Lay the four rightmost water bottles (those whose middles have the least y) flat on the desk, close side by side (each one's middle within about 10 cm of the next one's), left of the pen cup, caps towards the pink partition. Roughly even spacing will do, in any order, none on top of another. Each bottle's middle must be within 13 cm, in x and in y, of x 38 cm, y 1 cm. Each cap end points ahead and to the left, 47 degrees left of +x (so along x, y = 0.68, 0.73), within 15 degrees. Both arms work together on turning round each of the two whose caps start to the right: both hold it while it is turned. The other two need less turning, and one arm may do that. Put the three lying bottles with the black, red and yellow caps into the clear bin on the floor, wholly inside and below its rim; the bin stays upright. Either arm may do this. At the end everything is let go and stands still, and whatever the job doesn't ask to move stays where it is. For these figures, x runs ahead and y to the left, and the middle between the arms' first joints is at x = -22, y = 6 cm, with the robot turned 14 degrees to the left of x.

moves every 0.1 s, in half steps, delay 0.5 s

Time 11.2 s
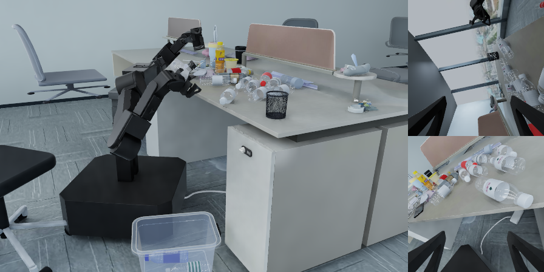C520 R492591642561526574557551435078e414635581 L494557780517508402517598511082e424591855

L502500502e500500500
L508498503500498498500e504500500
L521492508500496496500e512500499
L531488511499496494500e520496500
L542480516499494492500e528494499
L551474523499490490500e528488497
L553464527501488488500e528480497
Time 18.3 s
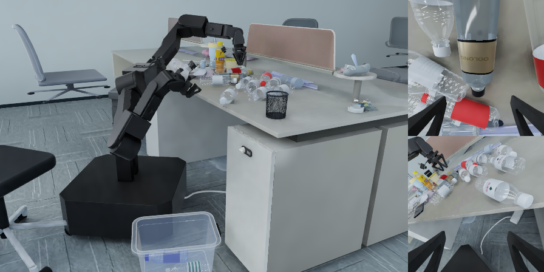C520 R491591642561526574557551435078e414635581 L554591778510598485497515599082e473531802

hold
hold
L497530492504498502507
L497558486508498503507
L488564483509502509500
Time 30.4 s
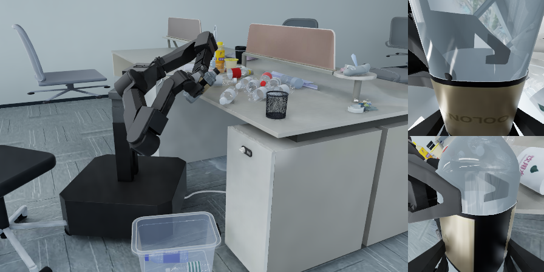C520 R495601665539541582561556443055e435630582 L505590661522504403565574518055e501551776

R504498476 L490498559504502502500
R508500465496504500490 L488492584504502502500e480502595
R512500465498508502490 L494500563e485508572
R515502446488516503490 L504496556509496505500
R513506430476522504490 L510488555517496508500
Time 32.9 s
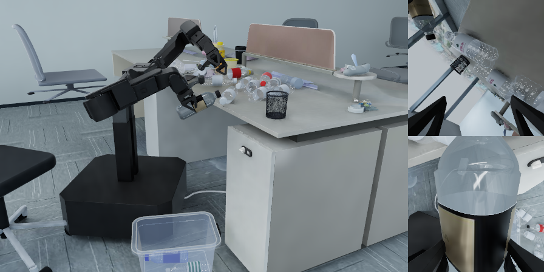C520 R490617622546586522519515403055e400586576 L525586710535554423542564564082e473538812

R483550472491504511490 L533492547506486503500
R483556468489504509490 L530498553509486507500
R476574466489504515490 L535496563511484507500
R483552474491504513490 L529494547507488505500
R487548475493504509490 L527494547505486506500
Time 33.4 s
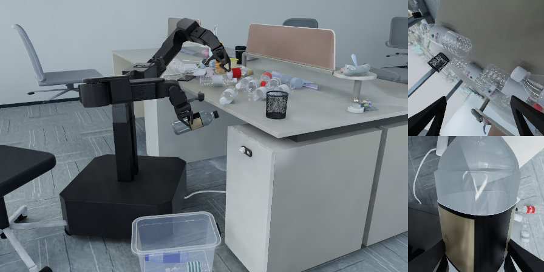C520 R486632614536593511513506401055e399576578 L533584722539564434529559575082e468535813

R489560475493502507490 L526498554507484507500
R479580476493502513490 L528496561509484507500
R486558483497502508490 L523494546507488505500
R486556485497500506490 L521496548507486505500
R486564477493500507490 L520502554509486507500
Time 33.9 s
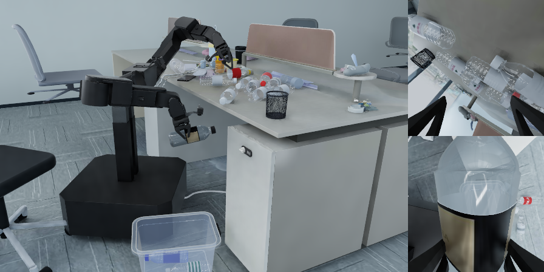C520 R484644609532595503513499401055e401575577 L537584731539572443521553582082e466533813

R478582480495502513490 L522502560509484507500
R483560488499502508490 L519500544505488506500
R484554486497502506490 L517500545507488505500
R482562478493500507490 L516502555509486507500
R476580480495500509490 L518504562509484509500
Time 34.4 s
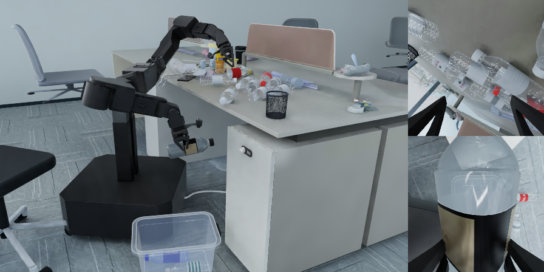C520 R480659605526596498514494401055e405578576 L540584742540579453510547588082e464532813

R478560486497502506490 L515502545507488505500
R480556484497502506490 L515504545507488505500
R480562480492500505490 L511504551509488507500
R470582481495500509490 L514504561509484509500
R473560489497500508490 L510502543507488505500
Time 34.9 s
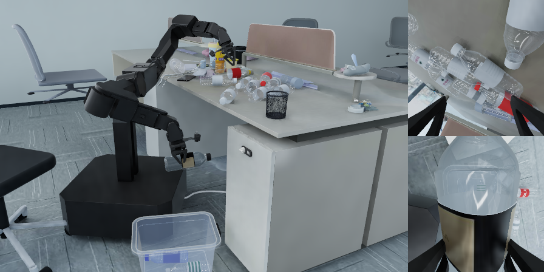C520 R477674603522597495515491402055e409585575 L543584752538585462500541591082e462531813

R478556482495502507490 L510502543507488505500
R478562480492500505490 L507506550509488509500
R466582483493500507490 L512506561511486509500
R471560487495500507490 L510504543507488505500
R472556485497502506490 L508502543507488505500
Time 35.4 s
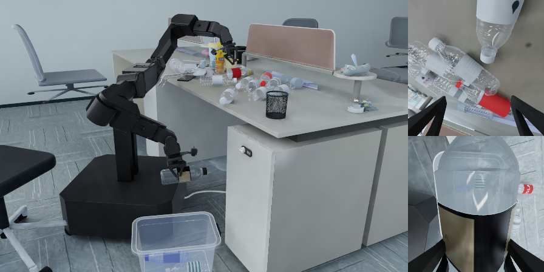C520 R472688601518598492517489402055e411594574 L545585763536589471490535593082e461530812

R474560479492500505490 L505504550509488507500
R464580482491500509490 L509506563511484509500
R469560491495500507490 L507504546507488505500
R471556487494500505490 L507504546507488505500
R470560479490498505490 L502506554509488507500
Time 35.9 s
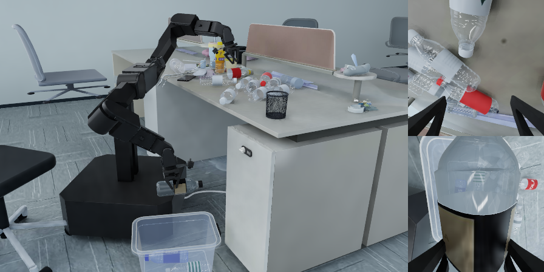C520 R469701599517598487519484403055e413603574 L545586772531593479481528594082e461529811

R460578482493500507490 L503508566509486509500
R465560490497500506490 L503506546507488507500
R464556484493500507490 L503508548507488505500
R467560477488498505490 L500512556509488509500
R458574486491500507490 L501514566509486509500
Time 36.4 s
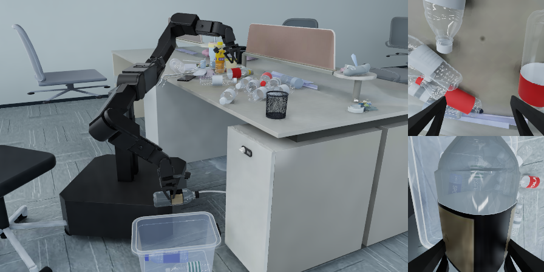C520 R464715596515597482522479405055e413612575 L546588783526596489472519594082e461528810

R461558492495500507490 L503510550507488505500
R468544485494500505490 L500510542505490506500
R476538480492498505490 L498512540505492508500
R472540487492498505490e487532511 L500514542505490506500
R473536493494500505490e487530511 L502512536504492504500
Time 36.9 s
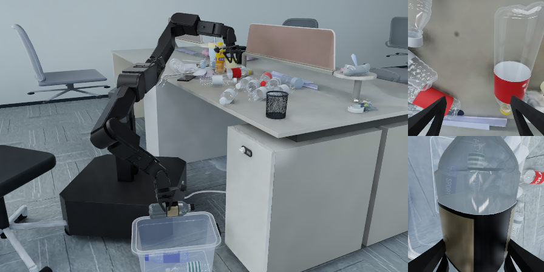C520 R458730595513597478524475406055e413622577 L545590795520598497463510592082e461528810

R475528493 L499514530503494506500
R490516485496500500490 L499514528503494506500
R492514483 L501512526502494504500
R489518489496500502490 L500512524502494504500
R487518491 L500514524502494504500
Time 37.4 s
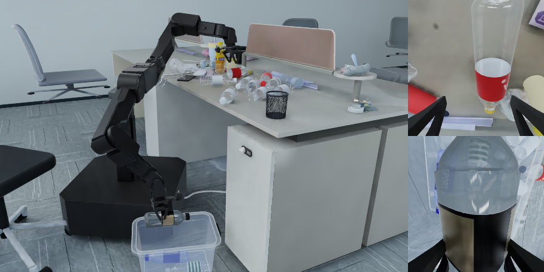C520 R452739595510596475527473408055e412630579 L545591802517599502458505591082e462528810

R487518491496500502490 L500514524502494504500
R487512489 L500512520500496504500
R487508491 L500512516
R489504495 L501512514e507498491
R489504495 L499512512e507498491
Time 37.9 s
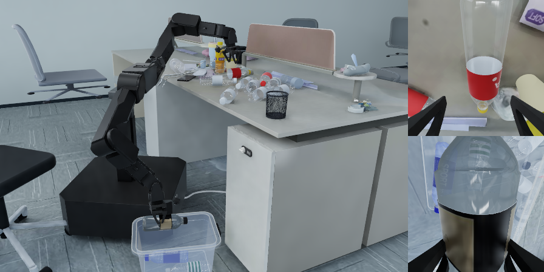C520 R451742594510596473527471408055e411633580 L545591806515599504456503590082e462529809

R491504495 L499510510500494504500
R494504497 L500506504
L502504504
L500506502
L500506502
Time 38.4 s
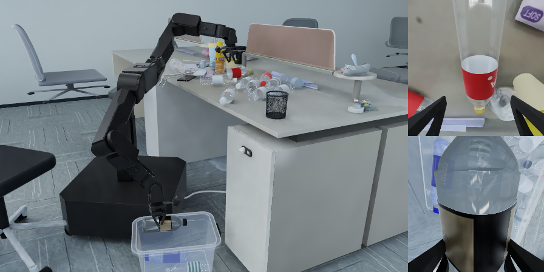C520 R451743593510595472527470408055e411634581 L544593808513599504455502589082e462529809

L500504500
L500504500
L500506500
L500506500
hold
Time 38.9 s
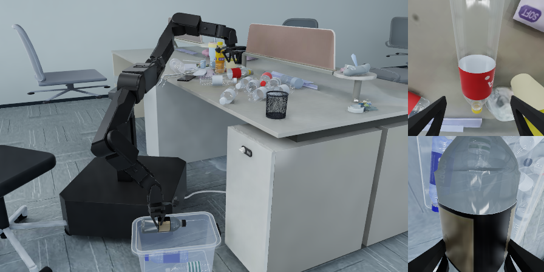C520 R450744593509595472527470409055e411634581 L545592809513599505454502589082e463528808

hold
hold
hold
R502530496 L504514500504500502500
R503558492 L510526501506502503500
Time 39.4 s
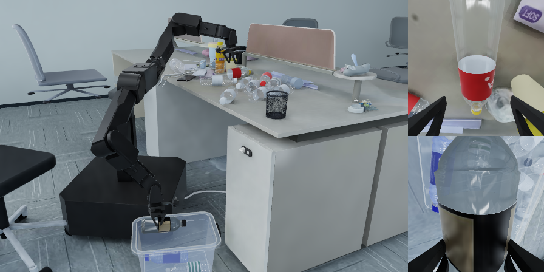C520 R450744593509595472527470409055e411636582 L545593809513599505454502589082e464529808

R503566490498502498490 L512532499507502505500
R514562484 L512532503506502503500
R520564476 L512526503506500501500
R518560476 L510524503506500501500
R514562480 L506524501
R514564478 L502524502
R518560476496502496490 L498522500
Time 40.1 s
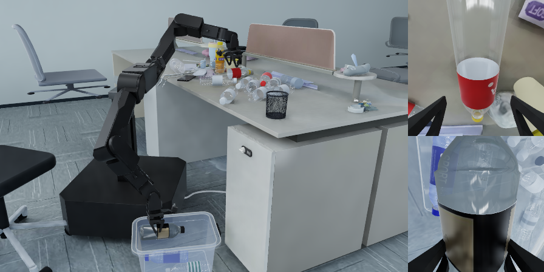C520 R448756593510596473528471409055e412644586 L546599808510599508454498589082e467530807

R516560476 L496528498500502504500
R513560474 L492534497
R513556472 L492534497
R514532478 L490524497
R512522477 L492520499
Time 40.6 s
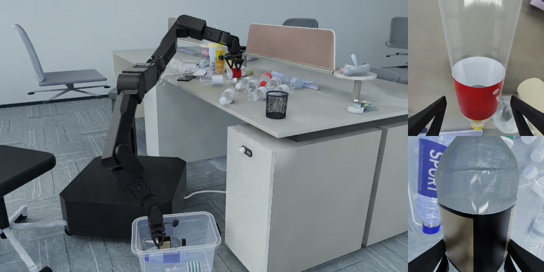C520 R450773591511596473528471409055e417656594 L549604810511599512454494589082e471532806

R514522476 L494520497
R516526482496502496504 L492522497
R519520490 L491520495498502504500
R513514489498500500490 L491516495
R512510483 L493514495
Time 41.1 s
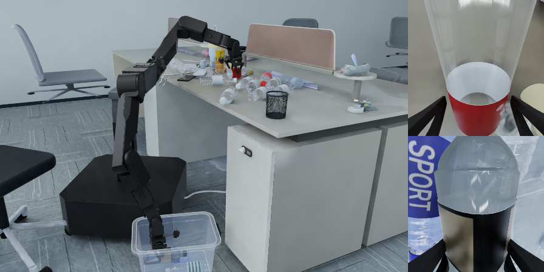C520 R450785589511595472528470409055e423666604 L549608810510599513454493589082e472533806

R518508480 L493512495
R519508486498502496504 L493512495
R517510490 L493514495
R513506489498502498490 L493512495
R515498486 L493510495
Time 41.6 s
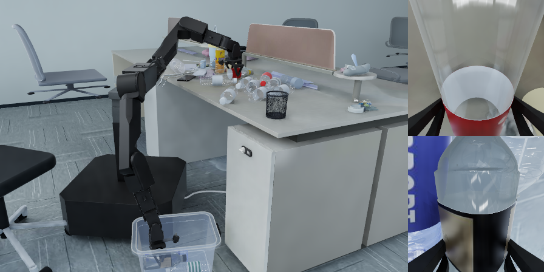C520 R450791588512595472528470409055e428670611 L548611810509599513454492589082e473534807

R515494486 L493508495
R517492488498500498504 L493508495
R517492488 L495506494
R519494494498500498490 L498502496
R517494494
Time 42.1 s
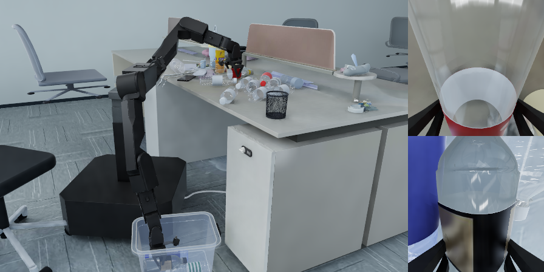C520 R450794588512595472527470409055e433673617 L548612810508599514454492589082e474534807

R510496497
R504498498500500500504
R500500498500500500490
R502500498500500500493
R502498498500500500515 L500500500500498500467
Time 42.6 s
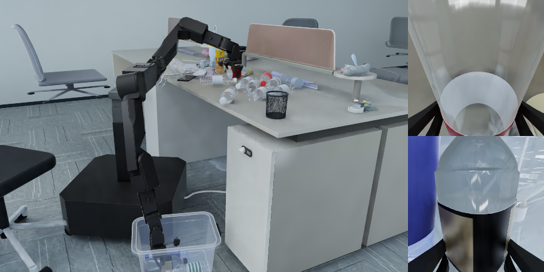C520 R452794587512595471527469409055e434673617 L547613810508599513455492589082e473535808

R500498496500500500515 L500500500500498500467
R498500500500500500511 L502500500500500500480
L502500500500500500488
L502500500502500500488
L502500500502500500488
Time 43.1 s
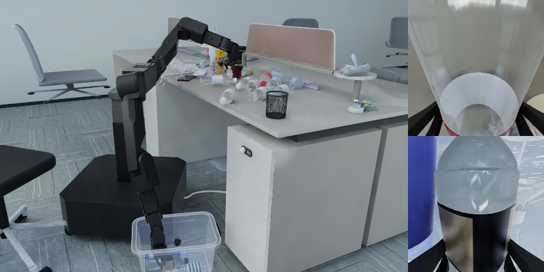C520 R453793587513595471527469409058e434673617 L547613810508599512454492589070e473535808

L502500500
hold
hold
hold
hold
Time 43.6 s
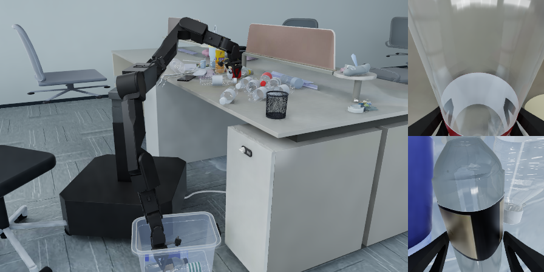C520 R453793587512595471527468409068e434673617 L547613810508599512454493589062e473535808

R498482504500502502515 L500484500
R499464510499502506515 L500468498500500498490
R499444526504500502509 L502444498502500496490
R504434540506500497500 L504424500503500492490
R517416549517500494500 L508404483505502485490
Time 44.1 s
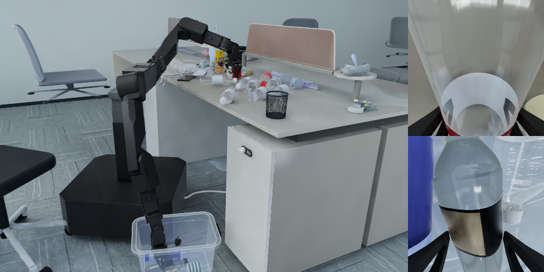C520 R453793587512595471527468409068e432671614 L547613810508599512454493589062e473534807

R526400538523502492500 L506400465503504486490
R532398515521504490500 L501422450499508488490
R531410511519504492500 L498436444497510486490
R527424523519504494500 L492446441493510489490
R517454524516502494500e478468478 L490462457495508494490
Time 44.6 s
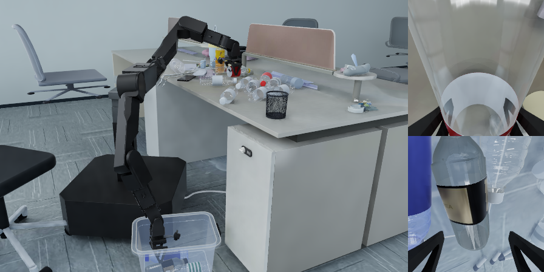C520 R450780589507595469528468409082e422661600 L547605807507599512456493589062e471532806

R514452523516502494500e476468480 L489462449495510492490
R515444527519506494500 L485460437493512491490
R523428528523506494500 L480452420491516491490
R523448512514502495500 L486460445495512492490
R520456520516502494500 L485466449495512492490
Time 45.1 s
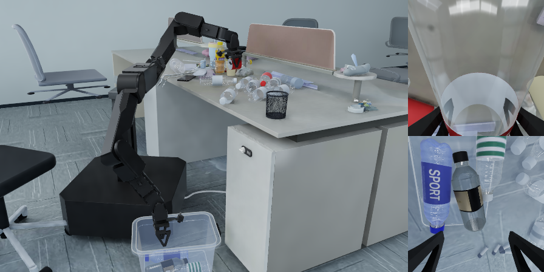C520 R457760591512598483524480405082e415645587 L547595796513599509461497592062e467527802

R516454539523504494500 L482468440493512491490
R522438538525504491500 L476462420491518491490
R518454518514502495500 L480464446495514492490
R519458524514500495500 L481468448493512493490
R516454543523502494500 L478472438491514491490
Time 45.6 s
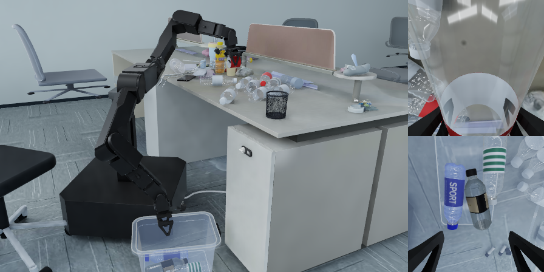C520 R460749596514599497521494402082e412637582 L544591784517599502468504595062e464524800

R521440546527502491500 L472468422489520489490
R522436538525502491500 L470472421489522489490
R522436542525502491500 L470476421491522489490
R519442544523500492500 L468480427491520491490
R517442547525498491500 L466484427491520491490
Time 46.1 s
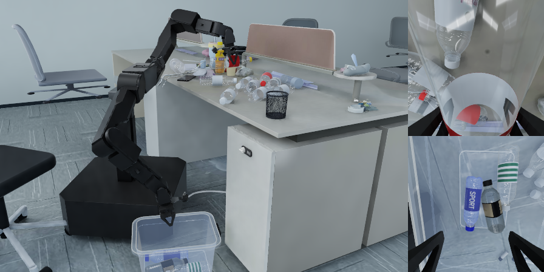C520 R463738605519597514519511402082e411630579 L541588769521598493478512597062e462523800

R517438547527500491500 L466490427491520491490
R516440539523500492500 L467494431491520493490
R514438539523498492500 L465498431491522493490
R514436543527498491500e489480495 L463504429491522493490
R514438541523498492500e490482497 L463510433492520497490
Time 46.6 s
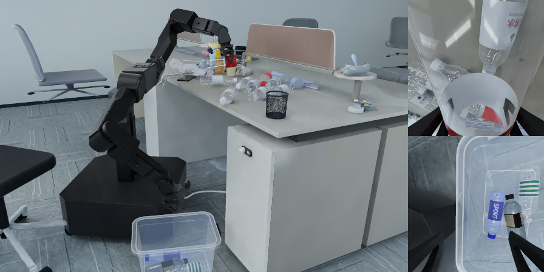C520 R468725616525590535520531407082e410623577 L536586752526594479494523597062e461523801

R514438537523500490500 L461512436492520497490
R510432541527498489500 L461510434491520493490
R510438535523498492500 L458510440491520495490
R508438535523498492500 L456512440492522497490
R508432539525496489500 L455514438489520495490
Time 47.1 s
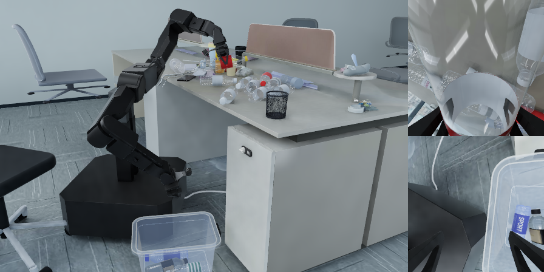C520 R471711626530579554524548416082e409617576 L530585735528590466512532594062e461523801

R505438534523496492500 L456512442491518495490
R505434532523498490500 L452514443491520495490
R503432534525498489500 L451512439489520495490e519508494
R501434532523496492500 L452514445492520497490
R503434532523496490500 L448514445490520497490
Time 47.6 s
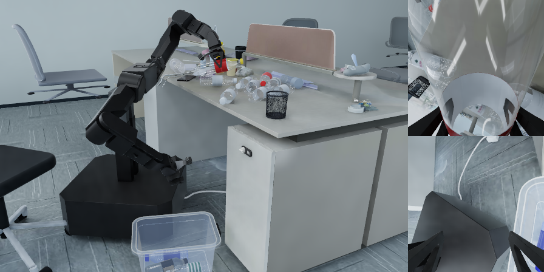C520 R472696636534563570531563429082e408613575 L523587721527584453527540587062e464525801

R501428532525496489500 L448510445489520495490
R499432528523496490500 L447510449489520495490
R499432526523496490500 L447514449489518495490
R497428526525498489500 L445516449489518495490
R496430524523498490500 L445516451492518497490
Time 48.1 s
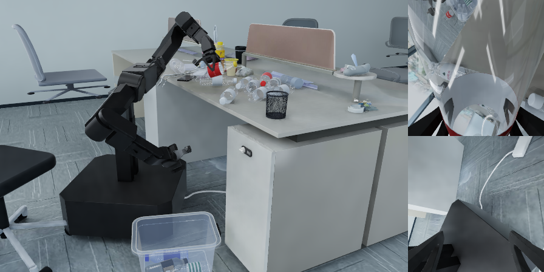C520 R473681645536544582539573444082e408609574 L514590707524577441541547578062e469527799

R493430525523496492500 L443516454490518497490
R493426525525496489500 L443514454487518495490
R492428523523496490500 L443518458490518497490
R492428521523496490500 L443522458492518497490
R490424521525496489500e494494501 L445520455489518495490
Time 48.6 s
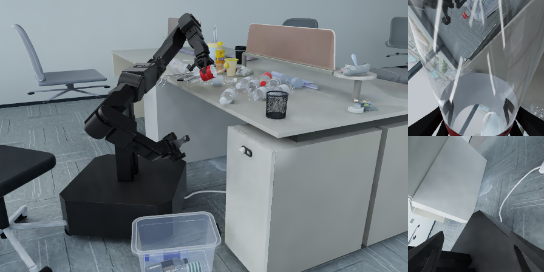C520 R472664651536522591548579461082e409606574 L504592694518569430554553566062e474529796

R490424521523496490500 L443522458489518495490
R488422521525496489500 L444528460490516497490
R488420521525496489500 L446532461487516495490
R486420522523496490500 L444534462490518497490
R489420525523496490500 L450546465492514499490
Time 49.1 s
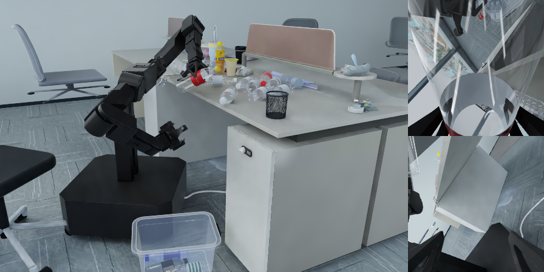C520 R470647657533500594556580480082e409604574 L493595683512558420563558551062e481531790

R489422531525498489500 L460550464490512497490
R491424533525500489500 L465556469492512499490e553552450
R494442523519500492500 L474542483496508500490e539542470
R501460528514500495500 L483522490
R511474531508502497500 L487500489
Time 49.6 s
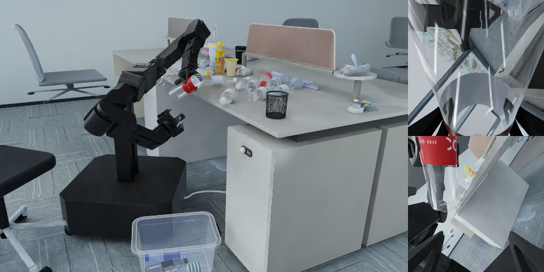C520 R467630662530480593563578497082e408604574 L483602673505547412569562537062e490537780

R507470533512502495500 L489498489
R505474528510502497500 L493498491e507508491
R502480524508500499500 L497498490e510512497
R500482520508500499500 L495496490
R502484518508500499500 L497496492
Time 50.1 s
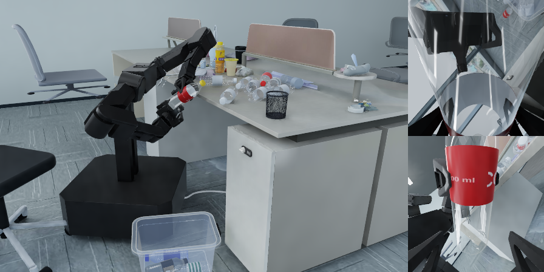C520 R467621669529470591566575503082e407607574 L479610668500543410570564531062e498546772

R502486516506500499500 L497496492
R502484516506500499500 L497496490
R502484516506500499500 L499496490498500496490e510514495
R499486512508498499500 L501494492e510516501
R499488506508498499500 L497494494
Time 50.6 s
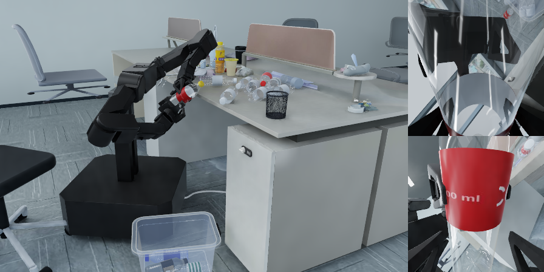C520 R468618674531468590567574503082e407616575 L478611667500544410570564531062e500548771

R500492502506500501500 L502492498
R500492500 L502492498
R500492500 L502492498
R500492500 L504494498
R498494502 L502494498
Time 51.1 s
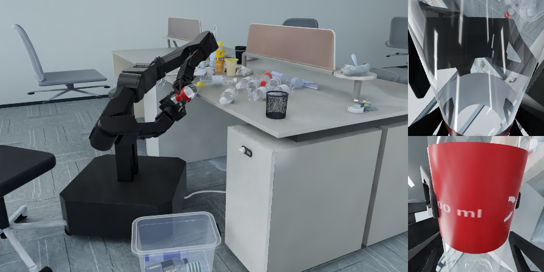C520 R469617677531467589568574504082e408619576 L477612666500543410571564531062e501550770

R500496502 L502496498
hold
hold
hold
hold
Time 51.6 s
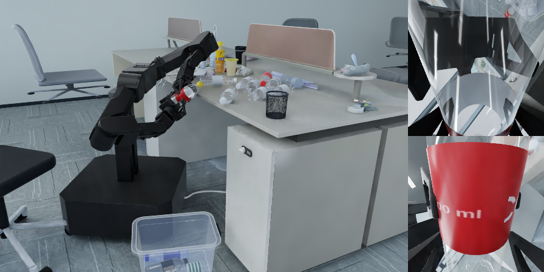C520 R469616677531466589567574505082e408620576 L477611665500543410571564530062e501550770

hold
R500500500500500500467
R500500500500500500467
R500500500500500500480
R500500500500500500488
R500500500500500500488
R500500500500500500488
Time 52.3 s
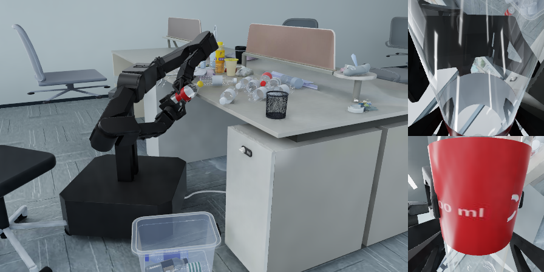C520 R469616677531465589567574506070e408620576 L477611665500543410571563530062e501550770

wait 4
L500500500500500500526
L500500500500500500526
L500502500500500500519
hold
R499506490 L503486526e498504540
R498512482498498500490 L507470552502500502500e487494574
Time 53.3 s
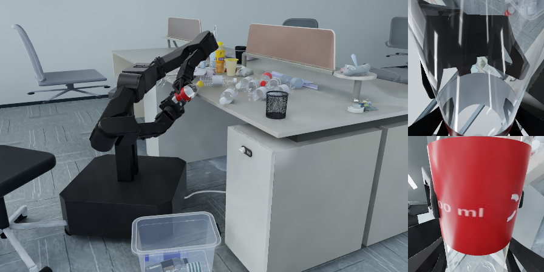C520 R469616677531465589567574506062e408620576 L477611665500543410571563530067e501550770

R504524476494500503490 L511454571
R512528477492504505490 L506468554
R514544478487504507490 L508468539502494504500
R510556479481502510490 L514462537507490509500
R513570474477504512490 L533438543505486506500
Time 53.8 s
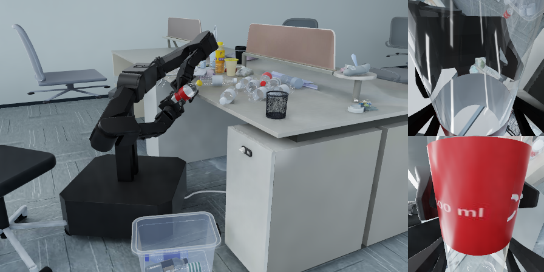C520 R467614676528462588569572510062e408620576 L478609668499544410571563530086e500549774

R510552481481504508490 L529452531500488502500
R508560481481502510490 L543466528500484504500
R504572478475500513490 L552476535505480512500
R507588473471502515490 L569462543505474512500
R505588469471504515490 L577464544505472512500
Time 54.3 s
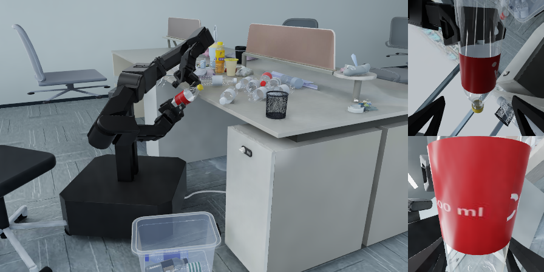C520 R468622672530469590565576504062e407617576 L481599679502548412567565537086e493544789

R503586470473504515490 L577474542505472512500
R501584470473502515490 L571484543505474514500
R501582468473502515490 L573488545505474514500
R498584464471502515490 L575488549506472516500
R496580464473502515490 L571490547505474514500
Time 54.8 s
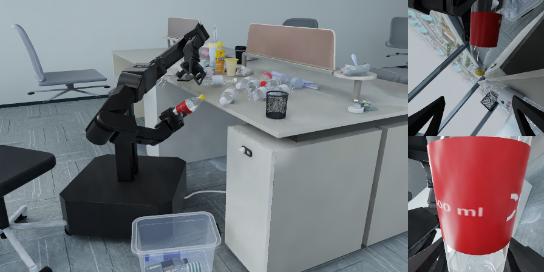C520 R469635669533484593559580493062e407613575 L492591686511552416556567549086e486541799

R496580462473502515490 L571488549503474514500
R494582462471502515490 L572490551504472516500
R494578460473502513490 L572490551503472514500
R492576459475502513490 L570490551503472514500
R494580456473502515490 L570492555504472516500
